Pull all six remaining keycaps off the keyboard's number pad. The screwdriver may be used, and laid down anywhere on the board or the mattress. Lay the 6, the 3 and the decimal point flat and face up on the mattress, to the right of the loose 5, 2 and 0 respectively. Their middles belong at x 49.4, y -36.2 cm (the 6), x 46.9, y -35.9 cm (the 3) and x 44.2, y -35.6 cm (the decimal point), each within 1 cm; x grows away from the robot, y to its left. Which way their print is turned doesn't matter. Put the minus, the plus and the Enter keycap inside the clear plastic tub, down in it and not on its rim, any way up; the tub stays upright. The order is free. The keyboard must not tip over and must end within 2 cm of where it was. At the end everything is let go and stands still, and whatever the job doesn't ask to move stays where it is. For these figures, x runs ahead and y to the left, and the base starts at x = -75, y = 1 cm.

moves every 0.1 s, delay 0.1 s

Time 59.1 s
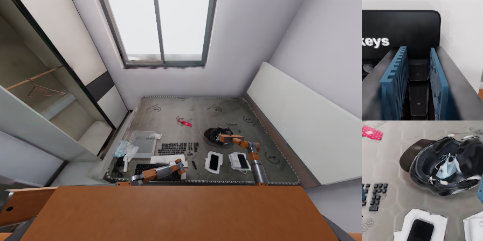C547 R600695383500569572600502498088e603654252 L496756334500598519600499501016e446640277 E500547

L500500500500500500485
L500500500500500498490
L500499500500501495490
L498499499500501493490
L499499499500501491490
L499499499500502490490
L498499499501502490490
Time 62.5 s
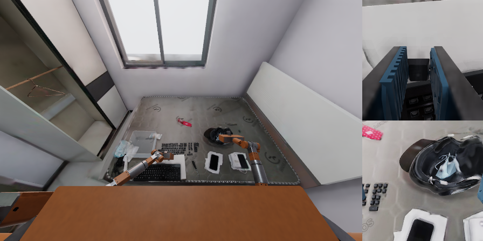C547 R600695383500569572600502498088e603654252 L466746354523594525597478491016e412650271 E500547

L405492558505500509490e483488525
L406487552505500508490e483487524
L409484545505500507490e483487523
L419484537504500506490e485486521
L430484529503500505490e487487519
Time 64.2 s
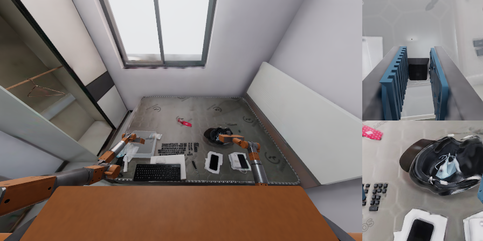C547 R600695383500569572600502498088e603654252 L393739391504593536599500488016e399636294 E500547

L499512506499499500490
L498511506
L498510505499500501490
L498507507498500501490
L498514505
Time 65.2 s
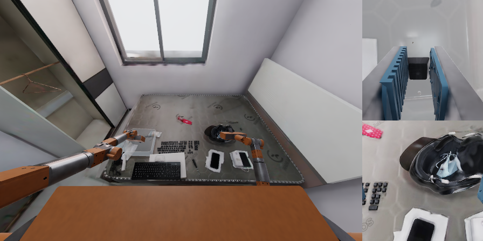C546 R597682386499569572600502499088e602652257 L390737397503594533600500491016e400619311 E500547

R500492499 L498513505
R500492499 L498514504499500500490
R500492500 L498514505
R500493500 L498514506499499501490
R500493499 L498515505
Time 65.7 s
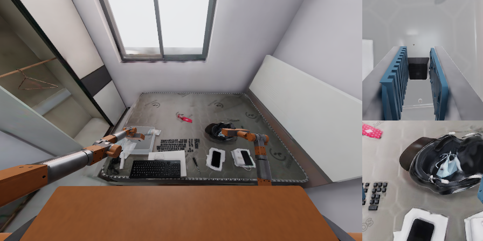C548 R601675380500569572600502498088e605654254 L393736395503595531600500491016e402619309 E500547

R500492499 L499515505499500500490
R500492499 L499514505
R500492499 L498514505499499500490
R500491499 L498514505
R500492499 L499514506
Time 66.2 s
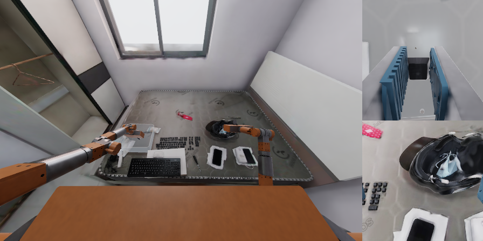C547 R598660385500569572600502499088e604649266 L390728403502596529600500493015e400613317 E500547

R500492499 L498514505499499500490
R501492499 L498514505
R500491499 L498514506499500500490
R500492499 L499513505
R500492500 L499509503
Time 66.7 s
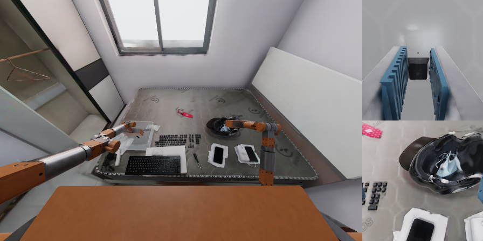C547 R603650381500569572600502499088e609648268 L393725400502596527600500494015e403611314 E500547

R500490499 L499507503499499500490
R500490498 L498508503
R500493500 L499509504
R500495500 L499508503
R500494499 L499507502
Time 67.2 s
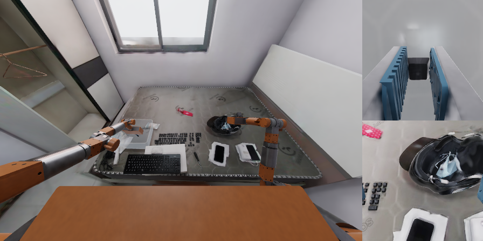C546 R600639386499569572600502499088e607642277 L390718406502596527600500495015e400606319 E500547

R500493499 L499507502499500500490
R500494500 L500506502
R500496501 L500506503
R500496499 L499505502
R500496499 L499505502
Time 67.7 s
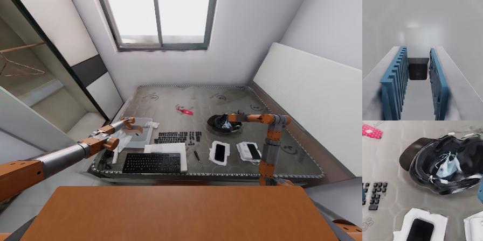C547 R596641382500569572600502499088e603648277 L385723403502597526600500494015e396612317 E500547

R500495500 L499505501499499501490
R500496501 L500505502
R500498499 L500504502
R500498499 L499504502
R500498500 L500505502
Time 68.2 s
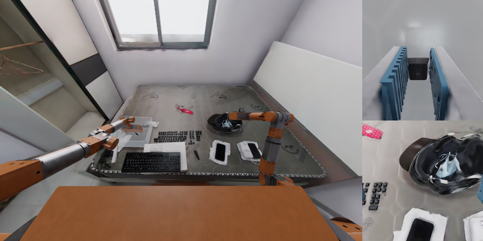C547 R597633384500569572600502499088e605643282 L386718406500597525600501496015e397608319 E500547

R500497500 L499505501
R500497500 L499505501
L500505502
L500503502499500500490
R500498499e500502507 L499502501
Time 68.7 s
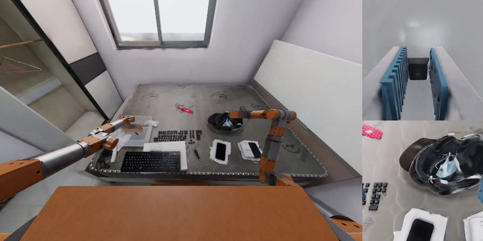C547 R592631385500569572600502499088e600642285 L381718408501597525600501495015e392608321 E500547

R500498500
R500497500
R500497500
hold
hold
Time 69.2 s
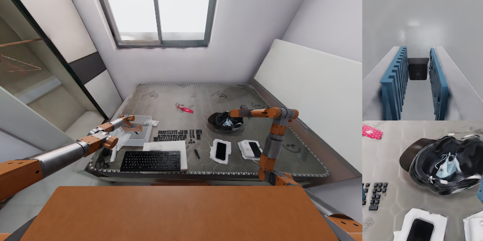C547 R592628385500569572600502498088e600641287 L381716408501597524600501495015e392607322 E500547

hold
hold
L500501500500500500514
L500501500500500500510
L500500500500500500506
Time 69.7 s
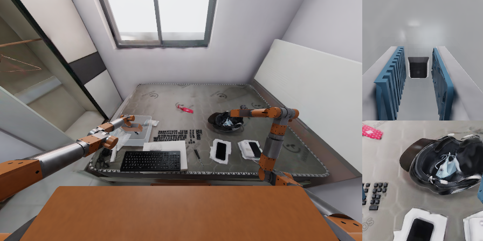C547 R592628385500569572600502499088e600641287 L381716408501597524600501495023e392607322 E500547

hold
hold
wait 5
L501500500e499502499
L503498501500500499500e498504498
L507496503e497507496
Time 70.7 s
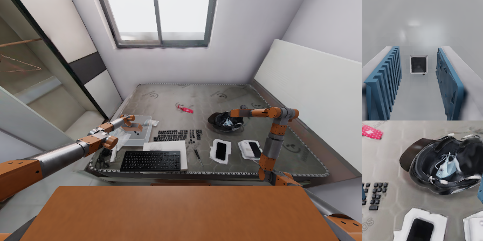C547 R592628385500569572600502499088e600641287 L382715409501597524600500495026e391607321 E500547

L510493505501501498500e496510494
L511490505e496514491
L514486505501501498500e495515490
L513483503501502498500e493517488
L512480501502502498500e492519486
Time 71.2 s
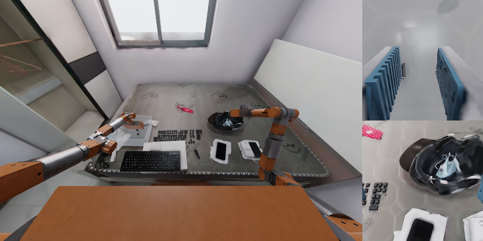C547 R592628385500569572600502498088e600641287 L389708411505597526600497493026e388614317 E500547

L511477498e491520484
L510474495502501500500e491519484
L507472493503500500500e491520482
L504471489e492519482
L501470485503500500500e492518482
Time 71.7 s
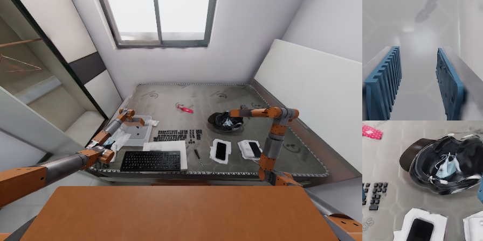C547 R592628385500569572600502498088e600641287 L394695409507596529600496491026e384623309 E500547

L500468483504499501500e490519479
L497471479503499502500e491516481
L496472478502499502500e493514483
L495473477502498501500e493513483
L495475478503498501500e493512484
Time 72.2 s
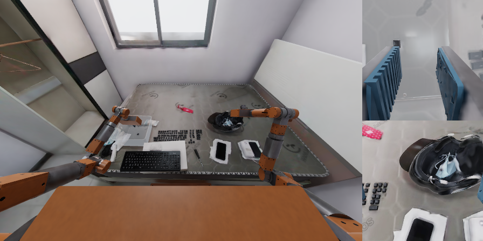C547 R592628385500569572600502498088e600641287 L393678399504594534600498493026e380631300 E500547

L494479481503498501500e494510486
L494484483502498501500e495508488
L496488488e497506492
L497494493e498504495
L498498497e499502497
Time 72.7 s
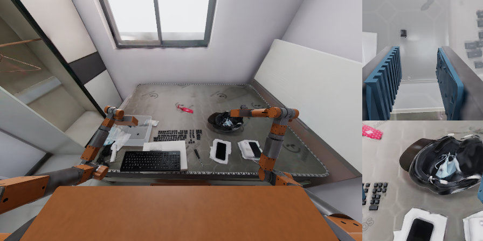C547 R592628385500569572600502498088e600641287 L391669390502593537600500495026e378635294 E500547

hold
hold
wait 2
L505502498e502502499
L521508493498499500500e508504499
L542515486495500499500e515505500
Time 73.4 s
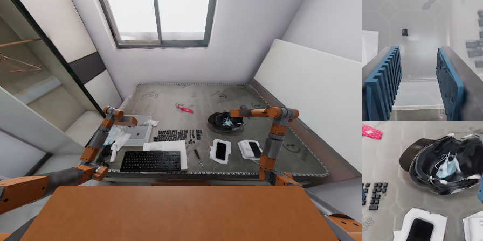C547 R592628385500569572600502499088e600641287 L392669389501593536600500496026e379635293 E500547

L561519478493500498500e521507501
L575521469493500498500e527508500
L585521461492500499500e532509499
L588519454492500500500e536508499
L591515448494500501500e538507498
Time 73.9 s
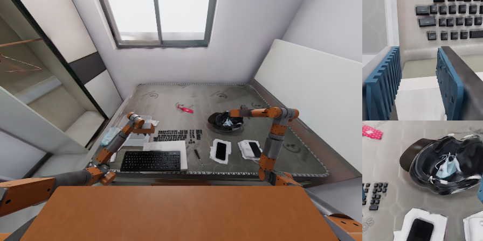C547 R592628385500569572600502498088e600641287 L429679373503597524600497498026e391639293 E500547

L587510443495500501500e539506496
L581504440496500501500e540505495
L574500441498499501500e539503494
L563497445e535502494
L553494451501500500500e532501494
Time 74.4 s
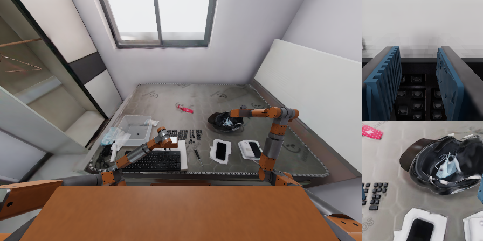C547 R592628385500569572600502498088e600641287 L472683342500599517600500501026e411641291 E500547

L542493460e527500495
L530494470501500500500e520499496
L517496483e512499498
L506499494e505500499
hold
